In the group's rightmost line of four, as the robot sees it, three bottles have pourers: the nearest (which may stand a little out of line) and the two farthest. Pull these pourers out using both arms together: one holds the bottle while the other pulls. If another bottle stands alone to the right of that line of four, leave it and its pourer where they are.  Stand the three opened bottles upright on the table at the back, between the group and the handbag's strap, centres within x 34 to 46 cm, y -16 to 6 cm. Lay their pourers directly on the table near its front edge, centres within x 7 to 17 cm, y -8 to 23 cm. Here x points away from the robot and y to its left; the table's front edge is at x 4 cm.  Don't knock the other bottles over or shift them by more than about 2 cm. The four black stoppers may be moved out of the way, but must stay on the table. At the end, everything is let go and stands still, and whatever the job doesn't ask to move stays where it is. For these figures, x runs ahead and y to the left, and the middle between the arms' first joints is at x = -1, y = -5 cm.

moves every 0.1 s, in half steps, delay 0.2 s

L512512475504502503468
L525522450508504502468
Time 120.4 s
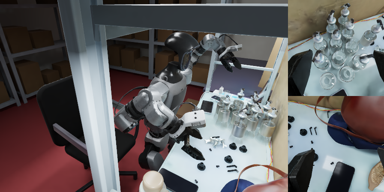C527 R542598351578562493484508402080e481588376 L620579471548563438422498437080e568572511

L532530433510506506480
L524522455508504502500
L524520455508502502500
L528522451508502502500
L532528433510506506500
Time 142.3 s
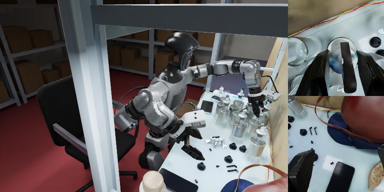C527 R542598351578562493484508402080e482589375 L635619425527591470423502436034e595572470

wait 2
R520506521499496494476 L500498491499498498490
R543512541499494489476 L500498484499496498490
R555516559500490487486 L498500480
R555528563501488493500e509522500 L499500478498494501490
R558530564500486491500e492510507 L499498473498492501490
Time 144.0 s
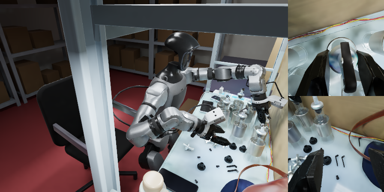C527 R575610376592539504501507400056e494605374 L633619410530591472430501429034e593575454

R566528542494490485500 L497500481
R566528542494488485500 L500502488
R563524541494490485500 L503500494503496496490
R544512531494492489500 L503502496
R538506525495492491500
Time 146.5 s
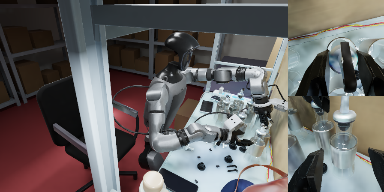C527 R602621389597521514514501401056e516619380 L631619405532591473433501426034e590574448

R530504504 L500500500500500500519
R558508507 L500500500500500500519
R568518504498502501490 L491476509495514496516
R561524499497502504490 L484452518491528491500
R543520499499502503494 L472438511482542492505
R533516498 L465440503482546492500e516496559
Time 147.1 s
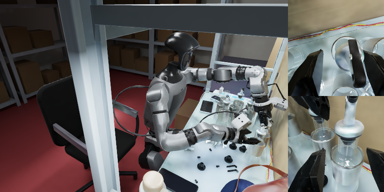C527 R613622391597521514514501401047e523619382 L633615408533590471430503429051e591573452

R517510498498500501460 L473446501482546492500e511494553
R508502498497500499460 L482446505479544491500
R502500499497498499468 L488450507480542488500
R500502500500498500475 L487452500477542487500
R500500500500500500475 L479460491474538489500
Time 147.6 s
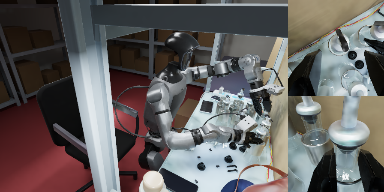C527 R617623391597521514514501401025e528618384 L628604410526583450411500454056e595572467

R500500500500500500475 L478462489469534489500
R496484497500496500490 L465470478464530492500
R491466496500492500490 L461470474458528493500
R485446494500490500490 L452470467455528497500
R482430496502488495490 L449464461451528495500e496526543
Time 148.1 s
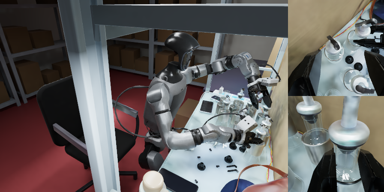C527 R616623390596524515516500401025e527617382 L624599409517570430403498475056e595574478

R474412498502486492490 L450464463451526495500
R464406497501484490490 L453466468452522496500
R470426500502488492490 L463474474467518498500
R469424501504486491490 L466464475464516497500
R462418498504486491490 L465464478461518496500
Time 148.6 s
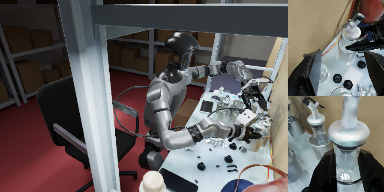C527 R609612388594526523524500403025e525612376 L614597403505548413400496492056e594580486

R469428494501490490490 L471470484469514497500
R486450503501492490490 L472464481465514494500
R497468504502496492490 L469464480459516492500
R503474496501500493490 L474470464468512495500
R503474496500500491490 L481468453477508495500
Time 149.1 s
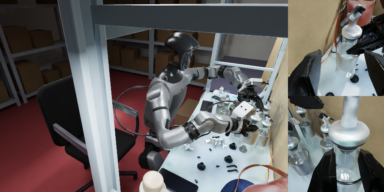C527 R604605388592525530531502405025e522609373 L608596398495529405400496504056e594585487

R503474496500500491490 L494474455489502497500
R504474495501502490490 L507484467492496498500
R503478496501502493490 L505488472
R502486499 L504490477
R501494502 L504486482
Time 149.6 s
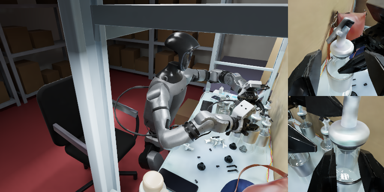C527 R605602387593523530531501405025e522608372 L604594389491522403400498509056e596588481

L504484486
L504484486
L504486486
L503486485
L501488490
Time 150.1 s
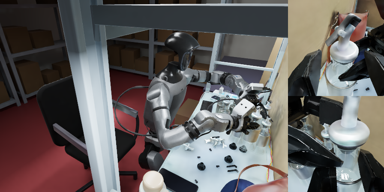C527 R605602387593522530530501405025e522608372 L604594386492522403400498508056e596589478

L502488495
L502488499
L502488499
L502488499
L502488499
L500488500
L500490500
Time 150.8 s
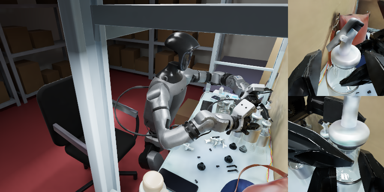C527 R605602387593522530530501405025e522608372 L604594384492521403400499508056e597589476

L501494502
hold
hold
hold
hold
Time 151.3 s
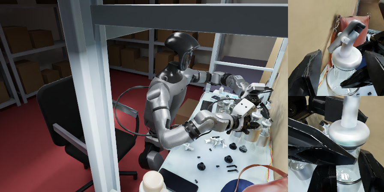C527 R605601388593522530531501405025e522608372 L604593384493520402400499507056e597589476

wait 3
L498500496500500500488
L495500491500500500488
L496500493500500500460
L497500495500502500460
L501500497502500499466
L501500497502500499466
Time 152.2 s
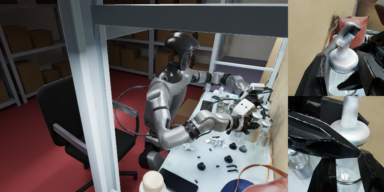C527 R605601387593522530530501405025e522608372 L603593383492520402400499508035e597590476

L501500497502500499466
L501494497
L501488497
L500472500
L500456500
